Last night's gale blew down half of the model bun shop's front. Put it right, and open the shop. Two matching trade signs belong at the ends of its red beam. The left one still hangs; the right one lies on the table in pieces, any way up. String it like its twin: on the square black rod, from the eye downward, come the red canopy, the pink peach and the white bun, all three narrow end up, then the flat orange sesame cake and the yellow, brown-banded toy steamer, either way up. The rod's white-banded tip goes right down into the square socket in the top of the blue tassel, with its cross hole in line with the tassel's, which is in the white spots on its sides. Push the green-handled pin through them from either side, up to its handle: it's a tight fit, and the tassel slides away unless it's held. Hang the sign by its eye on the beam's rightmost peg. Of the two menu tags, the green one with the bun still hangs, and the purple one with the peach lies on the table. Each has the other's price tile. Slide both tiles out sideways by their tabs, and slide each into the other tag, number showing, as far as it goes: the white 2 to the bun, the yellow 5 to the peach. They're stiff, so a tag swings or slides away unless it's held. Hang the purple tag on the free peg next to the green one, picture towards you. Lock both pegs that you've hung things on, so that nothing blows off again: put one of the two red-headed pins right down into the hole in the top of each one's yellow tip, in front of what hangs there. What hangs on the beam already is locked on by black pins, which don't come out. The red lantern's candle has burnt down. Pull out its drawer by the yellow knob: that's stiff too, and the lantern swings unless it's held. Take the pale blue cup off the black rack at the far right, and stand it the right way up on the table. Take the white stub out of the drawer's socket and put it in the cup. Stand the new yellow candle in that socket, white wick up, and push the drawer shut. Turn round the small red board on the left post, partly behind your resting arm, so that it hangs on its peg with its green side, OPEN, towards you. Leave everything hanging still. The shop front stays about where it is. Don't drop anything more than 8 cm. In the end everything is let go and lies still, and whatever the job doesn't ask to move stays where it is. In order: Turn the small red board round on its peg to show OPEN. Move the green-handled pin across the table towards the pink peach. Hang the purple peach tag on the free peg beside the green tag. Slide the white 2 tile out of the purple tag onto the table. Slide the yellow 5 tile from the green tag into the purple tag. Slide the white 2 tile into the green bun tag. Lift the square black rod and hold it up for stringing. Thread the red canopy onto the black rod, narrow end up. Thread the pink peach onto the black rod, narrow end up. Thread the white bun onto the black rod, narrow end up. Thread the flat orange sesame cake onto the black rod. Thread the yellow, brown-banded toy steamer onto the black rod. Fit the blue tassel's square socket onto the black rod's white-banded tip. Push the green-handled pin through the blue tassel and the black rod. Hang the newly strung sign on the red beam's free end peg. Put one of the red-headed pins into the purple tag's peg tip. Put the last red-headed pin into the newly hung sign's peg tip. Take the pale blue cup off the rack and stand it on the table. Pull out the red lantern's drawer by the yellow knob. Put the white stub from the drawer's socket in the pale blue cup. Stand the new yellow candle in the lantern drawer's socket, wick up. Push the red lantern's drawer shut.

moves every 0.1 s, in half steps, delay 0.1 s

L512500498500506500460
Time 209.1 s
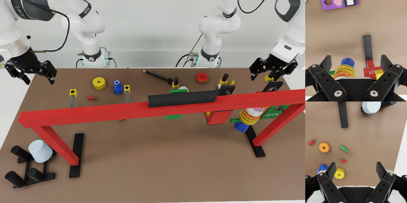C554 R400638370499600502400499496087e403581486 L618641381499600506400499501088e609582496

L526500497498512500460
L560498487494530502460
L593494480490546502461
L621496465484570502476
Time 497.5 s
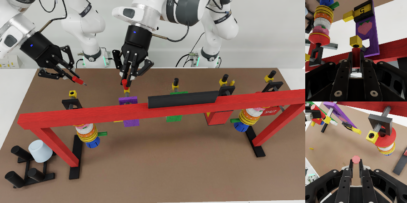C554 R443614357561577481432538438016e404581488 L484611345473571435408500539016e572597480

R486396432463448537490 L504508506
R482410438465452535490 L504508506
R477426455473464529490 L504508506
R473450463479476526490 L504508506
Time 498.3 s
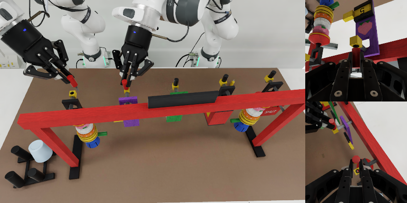C554 R447600340554582481463503407016e406593461 L484611345473571435408500539016e572597480

R468510515500506512490 L504508506
R465500521500506512490 L504508506
R465490525500508512490 L504508506
R465482527500508512490 L504508506
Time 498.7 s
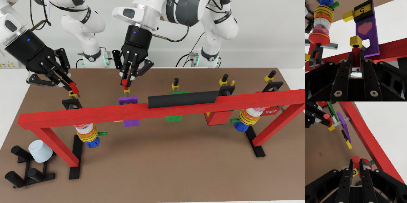C554 R447604338554582481464502407016e406594461 L484611345473571435408500539016e572597480

R465478529500508512490 L504508506
R465478531500508512490 L504508506
R465478529500508512490 L504508506
R469476529500508508490 L504506506
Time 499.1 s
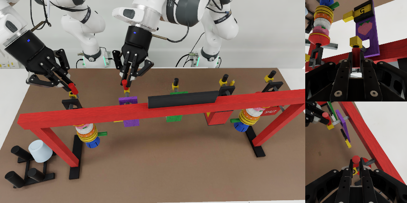C554 R446605338552583480464501407016e406593462 L484611345473571435408500539016e572597480

R479478524502506506490 L504504506
R486486516502506502490 L504504506
R490496508 L502500506
R494504500 L502500506
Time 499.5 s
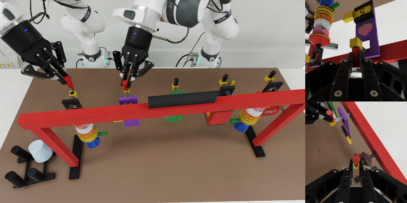C554 R444601342549585479461499408016e406591466 L484612345472571435408500539016e572597481

R496506496 L502500506
R500502494 L502500506
R502498494 L504500506
R502498494 L504500506
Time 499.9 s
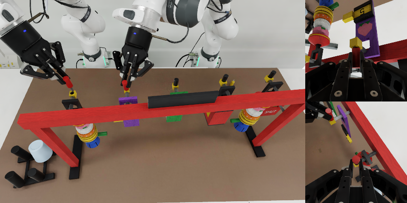C554 R443602342549585479460500408016e405590466 L484612345473570435408501539016e572597481

R502498494 L504500506
R502498494 L504500504
R502498494 L504500504
R502498494 L504500504
R502498494 L502500504
R500500496 L504500506502500500522
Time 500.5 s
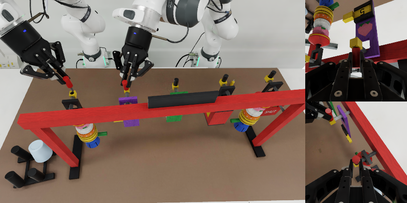C554 R443602342549585479460500408016e405590466 L484612346473571435408501539016e572596481

R496502498 L504500506502500500522
R494502500 L504500506502500500522
R492502500 L502496502500500500513
R492500502 L498488498
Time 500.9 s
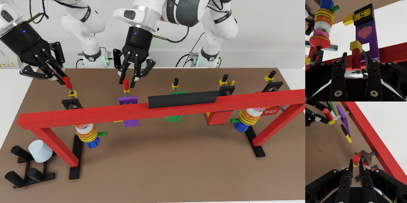C554 R442602342549585479460500408016e405590466 L485613347473572436408500539037e573596482

R496500502 L498484496
L502474508
L508462520
R500502502 L529460539496504496500
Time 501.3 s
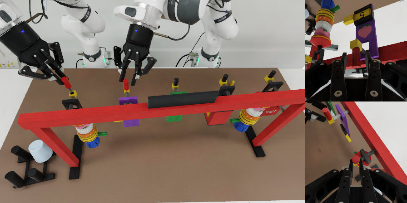C554 R442602342548585479460500408016e405590466 L486610349473572436408500539037e575594484

R500504502 L551462553496508490500
R500508502 L586484568498516480540
R500510502 L614506581503524472540
R500514502 L642528589505534464540
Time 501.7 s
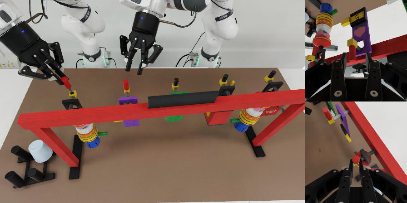C554 R442602342548585479460500408016e405590466 L492606355475572436409506542044e581589489

R500516502 L660542596505540458537
R500516502 L668550600505546456525
R500516502 L668550602505548456514
R500512500 L666548600505548458500
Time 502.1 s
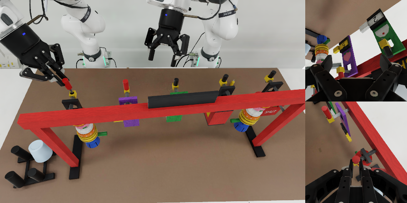C554 R442604342548585480460501408016e405590466 L515611368481580443421522557087e599582501

R500510502 L666546596505548460500
R500508502 L666542592505550462500
R500504504 L666538588507550462500
R500504504 L652532578505546468500
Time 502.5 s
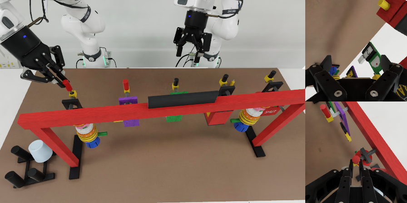C554 R441605342548585480460502408015e405590466 L540621384487586451444534575088e618581513

R500504504 L638524569505542472500
R500504504 L605512549502534480500e561520559
R500504504 L577502532500526486500e539516545
R502504504 L544490507496516492500
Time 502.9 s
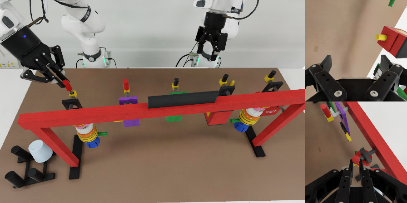C554 R441605342548585480461500408016e405590467 L562628397491591459467536587088e633584523

R502504502 L520482494494508496500
R502502502 L506476486494504498500
L504474482494502498500
L506472480494502498500
